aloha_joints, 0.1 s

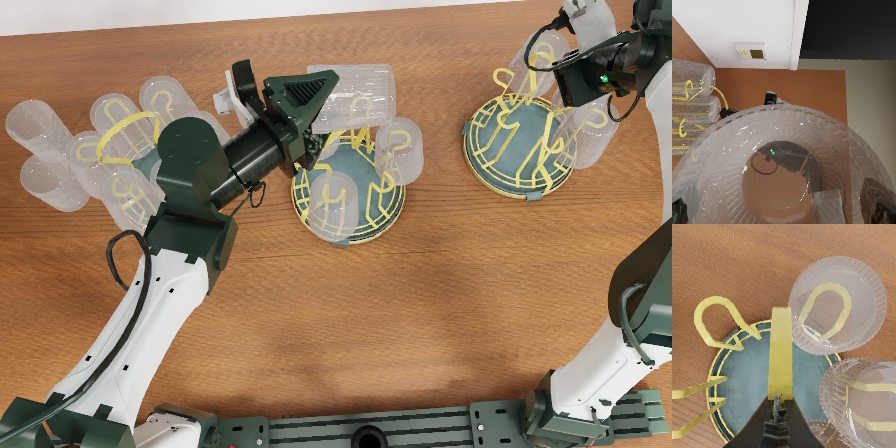R joints -14 110 101 -53 -18 -32, 470 -307 214, 52 19 -83, 38 -93 2, 4. L joints -17 79 50 29 37 -90, 373 29 336, 59 -81 0, 0 0 100, 77. Camera 15 32 903, 34 0 -94, -6 -100 -2
[-0.296, 1.385, 0.872, 0.510, 0.654, -1.573, 0.83, -0.241, 1.915, 1.759, -0.918, -0.323, -0.550, 0.05]

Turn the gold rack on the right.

[-0.296, 1.385, 0.872, 0.510, 0.654, -1.573, 0.39, -0.254, 2.006, 1.898, -1.072, -0.481, -0.849, 0.00]
